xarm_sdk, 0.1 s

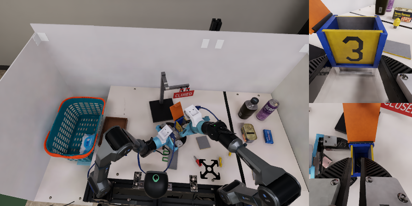R 297 -100 148, 50 36 -79, 59 -81 1, 15. L 303 -74 44, 58 -75 -32, -79 -62 0, 80. Camera -142 44 952, 57 2 -82, 6 -100 1
right.set_servo_cartesian([297.3, -99.5, 148.1, 179.4, -37.9, 36.4])
right.set_gripper_position(133)
left.set_servo_cartesian([302.9, -73.6, 44.2, -179.6, -71.3, -52.4])
left.set_gripper_position(707)

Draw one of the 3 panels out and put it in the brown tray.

right.set_servo_cartesian([278.5, -101.4, 138.8, 178.7, -38.4, 37.0])
right.set_gripper_position(130)
left.set_gripper_position(344)
